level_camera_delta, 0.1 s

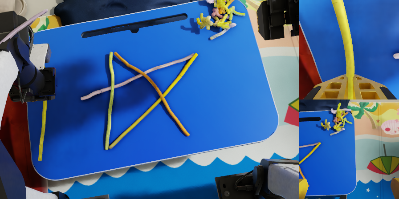R 229 544 303, -7 89 46, 99 -1 16, 94. L -274 783 241, 1 100 -1, 100 0 7, 3. Camera 847, -4 96 28, 100 4 0

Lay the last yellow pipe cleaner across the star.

R500500500500500500500 L505501499500496500497
